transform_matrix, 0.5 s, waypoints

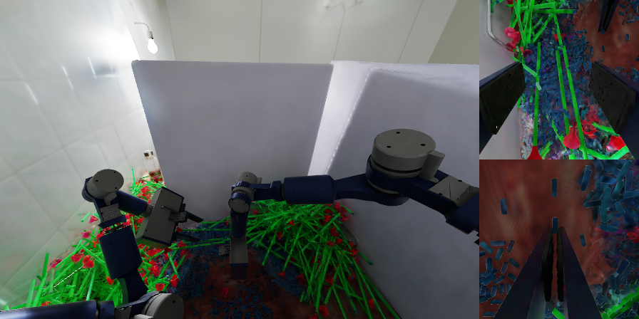R 419 23 24, 10 5 -99, 99 7 10, 3. L 477 161 118, 23 -63 -75, -96 -2 -28, 59. Base. Camera 111 0 596, 87 3 -49, 2 -100 -1
right matrix: -0.074 0.993 0.095 0.419 0.996 0.070 0.049 0.023 0.042 0.099 -0.994 0.024; gripper: 0.003
left matrix: -0.157 -0.960 0.232 0.477 -0.780 -0.024 -0.625 0.161 0.606 -0.279 -0.745 0.118; gripper: 0.059
base: 0.000 0.000 0.000

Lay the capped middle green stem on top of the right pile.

right matrix: -0.100 0.920 0.380 0.425 0.976 0.016 0.217 0.015 0.193 0.392 -0.899 0.042; gripper: 0.000
left matrix: -0.149 -0.961 0.235 0.476 -0.787 -0.029 -0.617 0.160 0.599 -0.277 -0.751 0.118; gripper: 0.060
